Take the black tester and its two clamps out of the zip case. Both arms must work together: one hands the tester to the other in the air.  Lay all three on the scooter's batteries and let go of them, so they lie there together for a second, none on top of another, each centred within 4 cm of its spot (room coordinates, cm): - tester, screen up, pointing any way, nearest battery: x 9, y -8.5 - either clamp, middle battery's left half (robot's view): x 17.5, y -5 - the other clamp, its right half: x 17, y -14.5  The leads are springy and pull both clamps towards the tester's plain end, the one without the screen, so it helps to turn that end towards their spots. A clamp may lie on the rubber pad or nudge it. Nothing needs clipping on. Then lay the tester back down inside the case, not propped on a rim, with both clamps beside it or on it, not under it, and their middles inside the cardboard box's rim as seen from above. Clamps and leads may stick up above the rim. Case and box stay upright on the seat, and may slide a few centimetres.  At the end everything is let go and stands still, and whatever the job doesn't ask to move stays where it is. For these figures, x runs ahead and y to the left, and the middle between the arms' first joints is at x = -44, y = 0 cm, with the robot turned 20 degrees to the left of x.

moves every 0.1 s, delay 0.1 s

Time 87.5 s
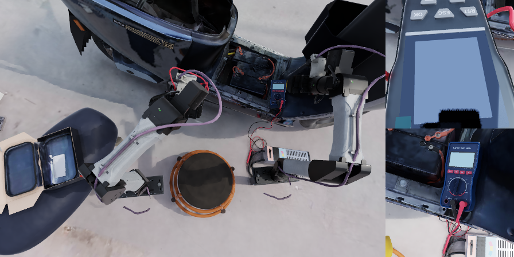C571 R618677360501586551600499501084 L500672336508576565599502486076

L457485491505496501490
L457488490504497501490
L452490489504497502490
L460489490504498502490
L462488490504499502490
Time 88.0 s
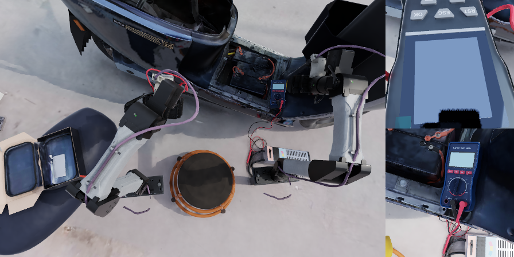C571 R618677360501586551600499501084 L484670333502577564600503494076

L461489490504499502490
L455490489504499502490
L464490489504500502490
L465490489504501502490
L465490490504502502490
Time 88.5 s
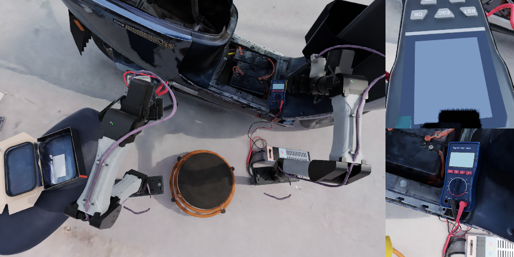C571 R618677360501586551600499501084 L468669330497578562600504500076

L459490490504501502490
L468490491505502503490
L472489490505504503490
L471489491505505503490
L463488491505503503490
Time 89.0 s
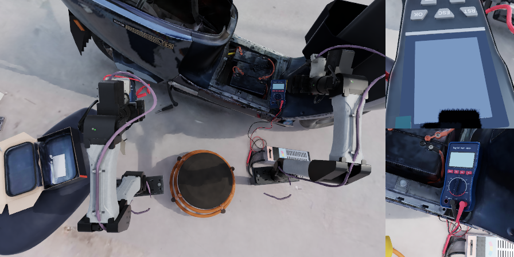C571 R618677360501586551600499501084 L452670327493580559600504507076

L472486493506504504490
L475484494506506505490
L474483496507507505490
L465483495506504505490
L473484497506505505490
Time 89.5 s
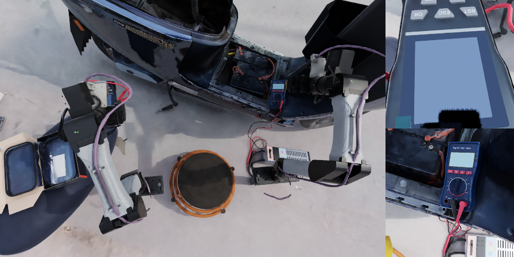C571 R618677360501586551600499501084 L435669322487582556599505515076

L476484497506507505490
L474485496506507505490
L467484494506505505490
L476485497506506506490
L477486497506507506490
